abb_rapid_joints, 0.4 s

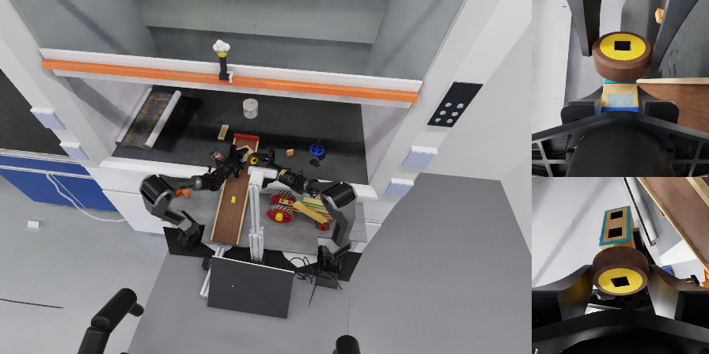R joints 43 98 -44 -30 -49 -47, 288 74 146, 44 90 -5, -36 12 -93, 51. L joints -32 75 -24 -13 -37 -91, 327 122 135, 89 -41 -17, -22 -9 -97, 31. Camera -461 -101 1108, 57 10 -82, 17 -98 1
T_ROB_R: MoveAbsJ [42.6,97.6,-44.2,-30.2,-49.1,-47.1], vmax, fine, tool0;
T_ROB_R: g_MoveTo 51.1;
T_ROB_L: MoveAbsJ [-32.1,75.1,-24.0,-13.0,-36.5,-91.4], vmax, fine, tool0;
T_ROB_L: g_MoveTo 31.3;

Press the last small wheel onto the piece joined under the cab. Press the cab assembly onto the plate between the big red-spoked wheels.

T_ROB_R: MoveAbsJ [41.9,97.1,-44.4,-31.2,-47.5,-47.4], vmax, fine, tool0;
T_ROB_R: g_MoveTo 36.1;
T_ROB_L: MoveAbsJ [-33.3,74.9,-23.9,-12.4,-36.8,-91.3], vmax, fine, tool0;
T_ROB_L: g_MoveTo 15.4;
